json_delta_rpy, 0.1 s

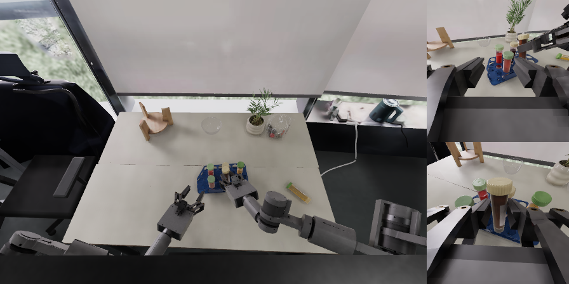R 536 -43 127, 76 30 -57, 37 -93 0, 27. L 451 92 151, 86 -36 -36, -38 -92 0, 52. Base. Camera 108 0 945, 60 2 -80, 0 -100 -2

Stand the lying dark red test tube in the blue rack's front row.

{"right": {"position": {"x": 2.2, "y": 1.4, "z": -1.6}, "rotation": {"roll": 0.2, "pitch": 0.0, "yaw": 0.0}, "grip": 0.17}}
